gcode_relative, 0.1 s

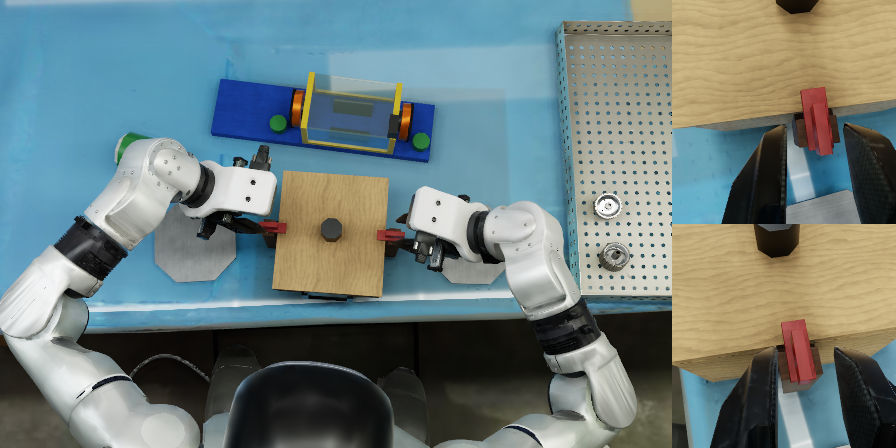R 284 -78 104, 8 73 -67, 99 -12 -1, 24. L 282 94 109, -7 -58 -81, -99 11 1, 25. Camera 81 -17 955, 24 2 -97, 10 -99 0

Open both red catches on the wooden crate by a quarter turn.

T1 G91 G1 X0.1 Y0.1 Z-0.5 A0.0 B0.0 C0.0 S21.7
T2 G91 G1 X-0.2 Y-0.4 Z0.0 A0.0 B0.0 C0.0 S21.5
